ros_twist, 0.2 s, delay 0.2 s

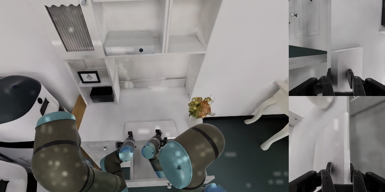R 402 -104 43, 63 -34 -70, -75 0 -66, 39. L 399 116 43, 67 0 -74, 74 0 67, 37. Camera -75 13 988, 69 -1 -72, -4 -100 -2

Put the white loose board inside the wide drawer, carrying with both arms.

right_twist: {linear: {x: 0.046, y: -0.002, z: 0.098}, angular: {x: 0.00, y: 0.01, z: 0.00}}
right_gripper: {position: 0.000}
left_twist: {linear: {x: 0.046, y: 0.001, z: 0.096}, angular: {x: -0.03, y: 0.02, z: 0.00}}
left_gripper: {position: 0.000}
